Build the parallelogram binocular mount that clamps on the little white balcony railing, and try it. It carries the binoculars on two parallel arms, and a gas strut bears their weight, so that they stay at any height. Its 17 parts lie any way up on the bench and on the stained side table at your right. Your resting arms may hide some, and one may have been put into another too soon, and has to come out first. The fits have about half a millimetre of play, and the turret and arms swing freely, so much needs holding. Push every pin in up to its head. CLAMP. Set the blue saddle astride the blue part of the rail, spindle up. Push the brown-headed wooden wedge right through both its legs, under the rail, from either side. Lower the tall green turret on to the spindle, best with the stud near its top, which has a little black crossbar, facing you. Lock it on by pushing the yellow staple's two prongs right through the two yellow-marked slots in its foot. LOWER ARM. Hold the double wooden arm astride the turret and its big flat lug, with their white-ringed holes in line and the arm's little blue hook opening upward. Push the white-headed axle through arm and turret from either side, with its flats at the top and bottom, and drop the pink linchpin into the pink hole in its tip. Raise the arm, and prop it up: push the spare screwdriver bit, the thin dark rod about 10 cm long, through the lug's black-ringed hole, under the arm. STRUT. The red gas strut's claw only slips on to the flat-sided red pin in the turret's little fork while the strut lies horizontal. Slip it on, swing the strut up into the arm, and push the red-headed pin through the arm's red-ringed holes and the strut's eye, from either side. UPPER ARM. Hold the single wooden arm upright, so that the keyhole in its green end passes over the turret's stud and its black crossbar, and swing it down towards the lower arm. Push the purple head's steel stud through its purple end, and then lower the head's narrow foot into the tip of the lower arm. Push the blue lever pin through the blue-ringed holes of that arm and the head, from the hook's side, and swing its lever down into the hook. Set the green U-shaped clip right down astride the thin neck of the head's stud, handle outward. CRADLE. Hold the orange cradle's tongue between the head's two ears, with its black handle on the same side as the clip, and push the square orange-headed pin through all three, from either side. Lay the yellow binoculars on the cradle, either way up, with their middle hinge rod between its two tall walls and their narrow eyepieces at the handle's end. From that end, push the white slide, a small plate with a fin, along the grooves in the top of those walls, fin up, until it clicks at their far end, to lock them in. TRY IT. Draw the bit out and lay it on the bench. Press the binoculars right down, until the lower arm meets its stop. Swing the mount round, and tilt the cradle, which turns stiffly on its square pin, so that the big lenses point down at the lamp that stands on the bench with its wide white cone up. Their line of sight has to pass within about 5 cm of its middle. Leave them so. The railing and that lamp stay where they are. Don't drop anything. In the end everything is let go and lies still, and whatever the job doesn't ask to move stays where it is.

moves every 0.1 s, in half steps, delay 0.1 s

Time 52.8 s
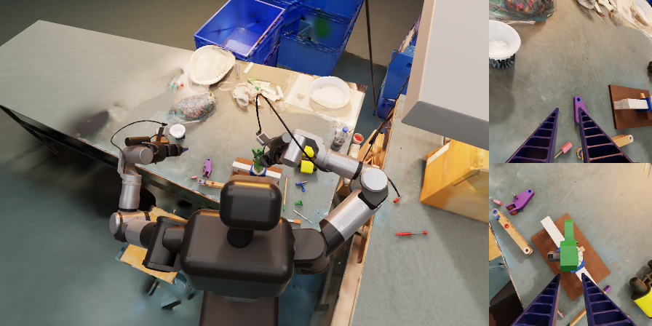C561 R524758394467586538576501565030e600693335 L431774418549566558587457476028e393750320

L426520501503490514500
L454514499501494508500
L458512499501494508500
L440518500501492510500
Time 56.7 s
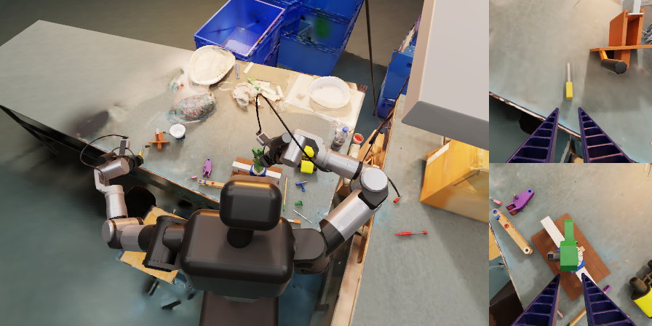C561 R524758394467586538576501565030e600693335 L364800421499573569600500501028e389748314

L501520518
L503518516
L503514512
L501512510
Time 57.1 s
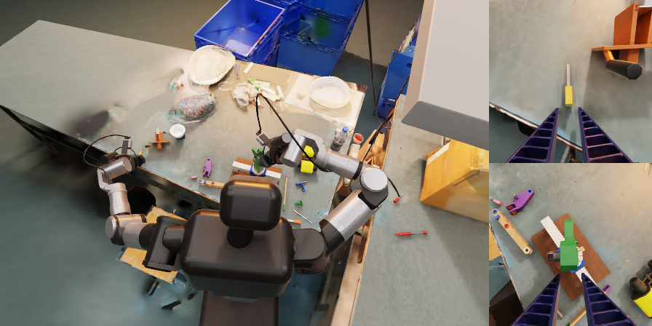C561 R524758394467586538576501565030e600693335 L364804424499573569600499501028e391749317

L501510508
L503510508
L503510510
L503508510
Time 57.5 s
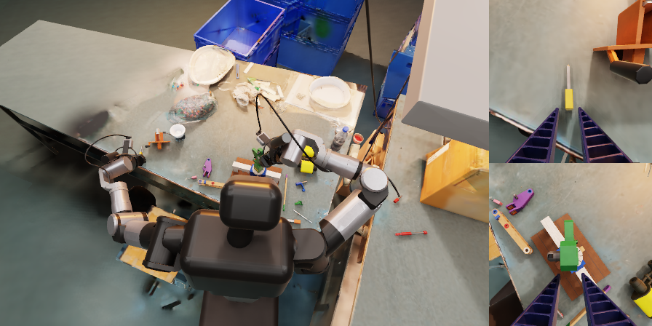C561 R524758394467586538576501565030e600693335 L364806426499573569600500501028e392749319

L502504506
hold
hold
hold
